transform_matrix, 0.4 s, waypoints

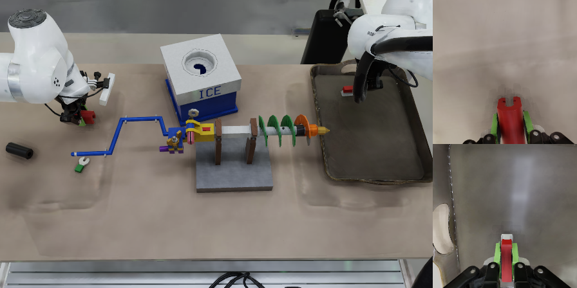R 655 -434 46, 0 1 -100, -100 -8 0, 14. L 560 343 32, 3 0 -100, -100 4 -3, 31. Camera -13 -7 858, 51 -2 -86, -1 -100 2
right matrix: 0.078 -0.997 0.003 0.655 -0.997 -0.077 0.013 -0.434 -0.013 -0.004 -1.000 0.046; gripper: 0.014
left matrix: -0.043 -0.999 0.033 0.560 -0.999 0.043 0.000 0.343 -0.001 -0.033 -0.999 0.032; gripper: 0.031

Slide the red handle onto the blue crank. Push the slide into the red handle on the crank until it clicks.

right matrix: 0.076 -0.997 0.000 0.654 -0.997 -0.076 0.012 -0.434 -0.012 -0.001 -1.000 0.074; gripper: 0.000
left matrix: -0.041 -0.999 0.027 0.559 -0.999 0.041 0.001 0.344 -0.002 -0.026 -1.000 0.062; gripper: 0.000
